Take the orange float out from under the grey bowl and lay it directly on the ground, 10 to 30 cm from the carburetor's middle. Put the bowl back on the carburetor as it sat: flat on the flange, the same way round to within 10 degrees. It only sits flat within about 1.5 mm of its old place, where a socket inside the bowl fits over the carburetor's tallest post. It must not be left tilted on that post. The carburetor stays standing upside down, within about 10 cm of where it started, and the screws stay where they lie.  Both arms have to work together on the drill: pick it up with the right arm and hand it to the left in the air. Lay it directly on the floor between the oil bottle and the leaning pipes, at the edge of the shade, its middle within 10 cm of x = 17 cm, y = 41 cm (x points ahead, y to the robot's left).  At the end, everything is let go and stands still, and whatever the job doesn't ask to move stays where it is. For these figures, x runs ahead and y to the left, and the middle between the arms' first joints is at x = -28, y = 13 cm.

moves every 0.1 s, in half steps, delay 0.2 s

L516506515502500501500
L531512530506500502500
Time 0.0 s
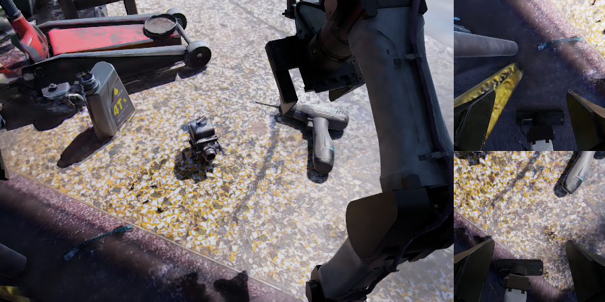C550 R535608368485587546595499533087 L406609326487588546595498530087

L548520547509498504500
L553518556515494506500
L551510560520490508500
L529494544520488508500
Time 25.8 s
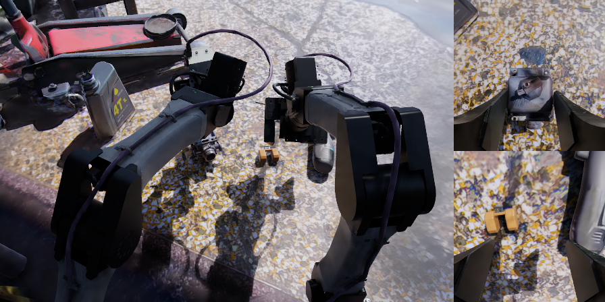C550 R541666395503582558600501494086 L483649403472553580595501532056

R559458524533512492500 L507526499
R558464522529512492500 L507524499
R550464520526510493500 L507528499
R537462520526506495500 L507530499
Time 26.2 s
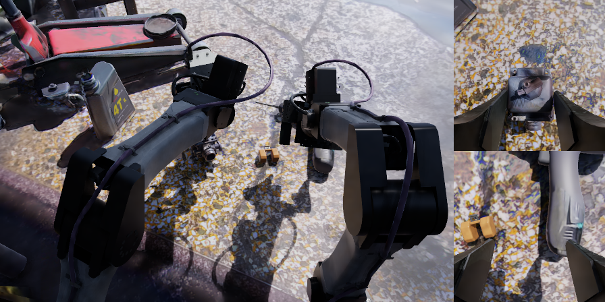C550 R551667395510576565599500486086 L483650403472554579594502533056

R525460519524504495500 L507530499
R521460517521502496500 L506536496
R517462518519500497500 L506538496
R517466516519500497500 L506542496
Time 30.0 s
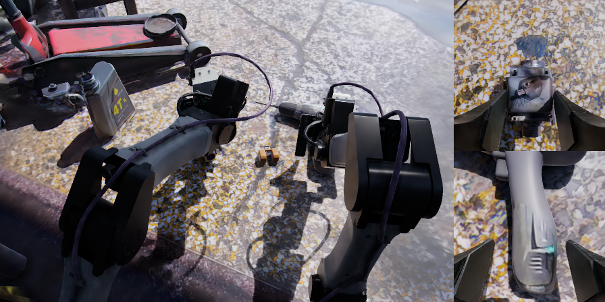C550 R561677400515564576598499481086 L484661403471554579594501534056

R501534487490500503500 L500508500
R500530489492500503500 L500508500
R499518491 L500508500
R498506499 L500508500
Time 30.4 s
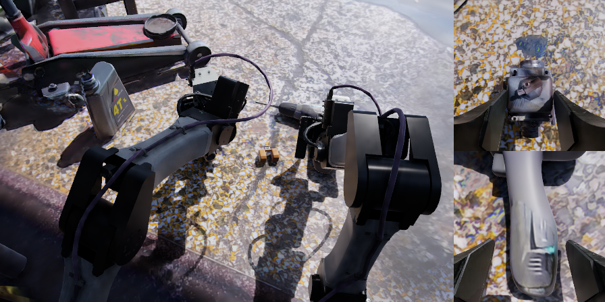C550 R562681398515566574598499481086 L484661403471553580594500534056

L500506500
L500506500
L498506499
L501506498
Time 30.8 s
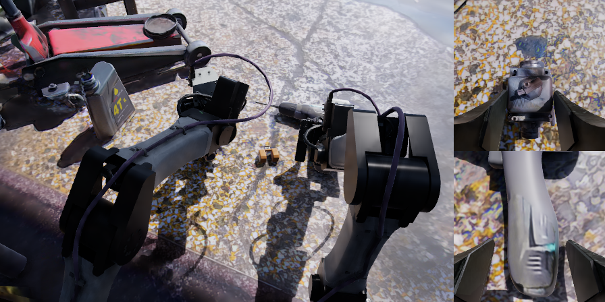C550 R561682398514567573598500482087 L484661403471553580594500534056

L499506497
L499506497
L499506497
L499506497
L499506497
L501506498
L501506498
L499506497
L501506498
L501504498
L501504498
L501504498
L501504498
L501504498
R500498500501500498460 L501504498497500501533
R500498500501500498460 L501504498497500501533
R500498500500500500460 L499504497497500501529
R499498502500498500460 L500488500
R497498501500498500460 L501474503
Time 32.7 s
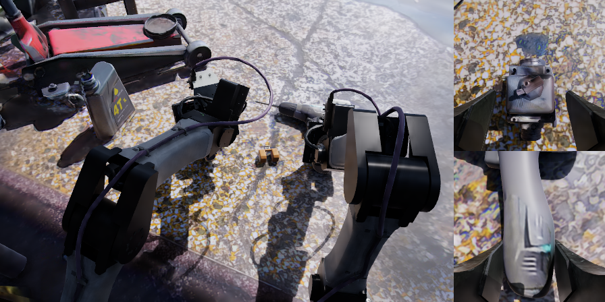C550 R562682398515567573598499481053 L483665403470555578594503534087

R497498501500498500460 L501474503
R497498501 L501474503505500498500
R498478504504500502490 L503454503506500496500
R499458508505500504490 L503438503506500496500
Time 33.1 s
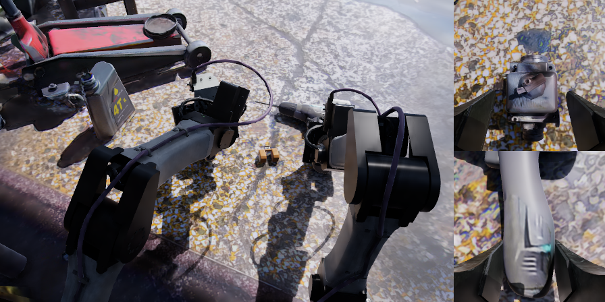C550 R562682398515567573598499481053 L483665402470555578594503534087

R499434513509500506490 L502414505506500496500
R501408518511500509490 L504396506508500497500
R506388528517502511490 L503386503508500497500
R509372541521504511490 L499386497506500496500
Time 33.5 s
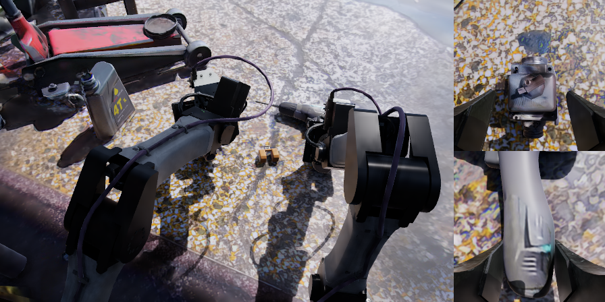C550 R562681398513569571598500481053 L484660403470555578594503534087

R513360557529508509490 L492392482506508496500
R517348570534510507490 L487396469508514497500
R516358567538508502490 L488422471506514496500
R517368563541508500490 L492450484503510497500
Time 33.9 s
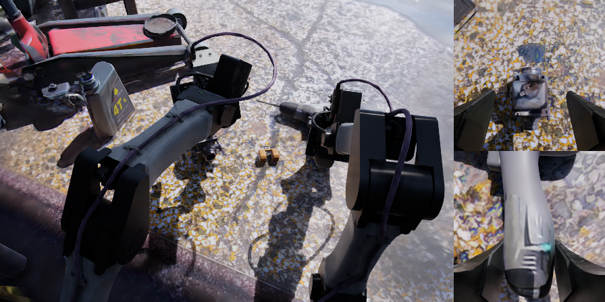C550 R562676398510573567598505480053 L484647402472554579595501533087

R523362576546510499490 L490472472506522496500
R522366574544510498490 L492492473503520499500
R522368574544508498490 L494482483505518498500
R526360584546510499490 L496444490520524489500
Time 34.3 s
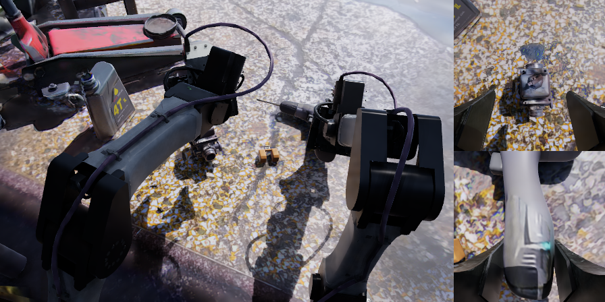C550 R562672400510573567597507478053 L482646395477557579597504526087

R526368580544510498490 L492452493520520489500
R526374575544510498490 L491456494516516492500
R529376583544510498490 L492444493522524488500
R533372593542512498490 L486452466522538488500
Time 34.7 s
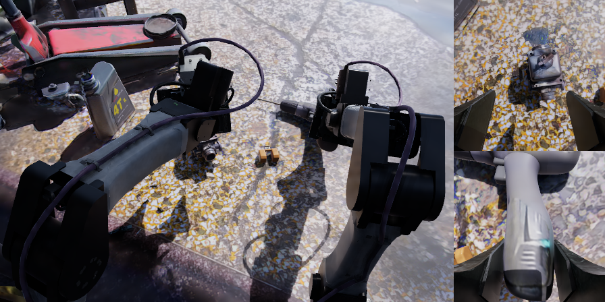C550 R563667404510571570597509477053 L480643391484555582598501519087

R531374593542512498490 L485458468519532490500
R529384583543512496490 L497442497522522489500
R528378574540512497490 L506438496527530487500
R528362579538512496490 L495454465522540489500
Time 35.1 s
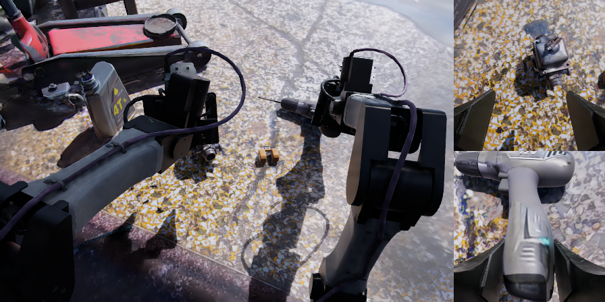C550 R565662409511569572596511475053 L476641385494553585600498508087

R528364579538512496490 L488458465519534490500
R527376567539510494490 L499444491523524492500
R522398548534508496490 L514448512523516492500
R522378548532510496490 L505466489518526492500
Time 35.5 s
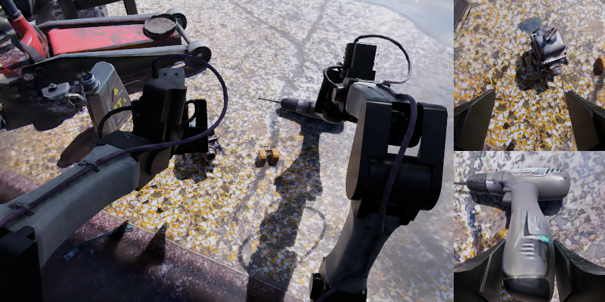C550 R566656414512566574596512474053 L474638379506550586600495496087

R525348555532510496490 L492468462518536492500
R525350555535510495490 L490462466518530492500
R522362548537510494490 L502450490521522491500
R518374540535508495490 L514452502523520492500
